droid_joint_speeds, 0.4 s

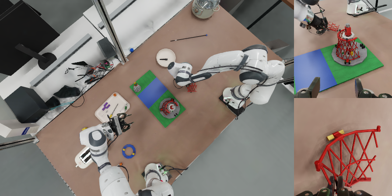R joints 28 34 4 -108 5 102 89, 347 -273 36, -62 -25 -75, -62 -44 65, 6. L joints -24 8 24 -120 -55 94 139, 467 318 268, -30 -80 -53, -92 39 -7, 54. Camera 409 205 1181, 10 -9 -99, -68 -74 0

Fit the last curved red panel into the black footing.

[0.00, -0.13, 0.00, -0.01, 0.01, -0.11, 0.01, 1.00, -0.01, 0.02, -0.01, 0.00, -0.07, 0.01, -0.35, 0.60]
